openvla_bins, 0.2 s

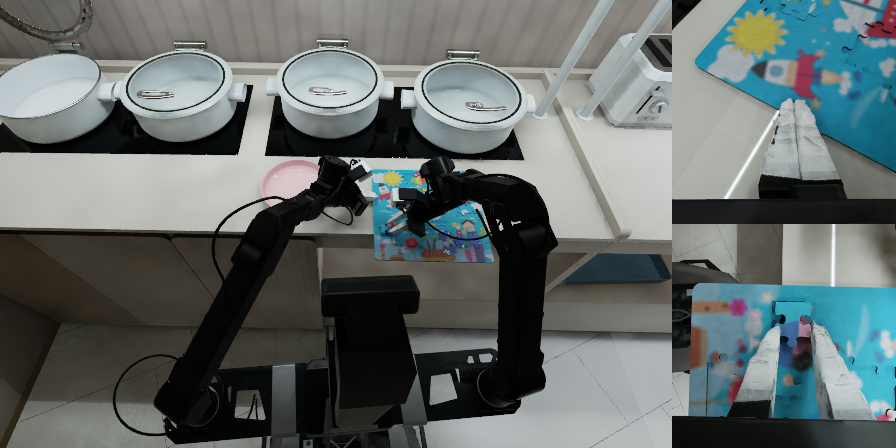R 146 5 929, -68 38 63, 2 -84 54, 26. L 105 -79 999, 76 -7 64, 47 75 -47, 0. Camera 809, 0 -55 -84

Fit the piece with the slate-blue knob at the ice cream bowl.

128 129 128 128 128 128 50 127 129 130 125 126 128 0
